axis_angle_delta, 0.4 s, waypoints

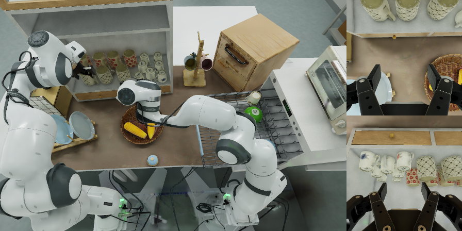R 594 196 277, 76 5 -64, -7 100 0, 70. L 557 432 365, 34 1 -94, 4 -100 1, 71. Camera -89 18 1090, 49 -2 -87, -5 -100 0

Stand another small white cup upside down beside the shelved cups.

right position: -0.1 -0.1 0.0; rotation: 0.20 0.22 -0.95 0.3
left position: 0.0 0.1 0.0; rotation: 0.81 0.24 -0.54 0.1; gripper: 7.0
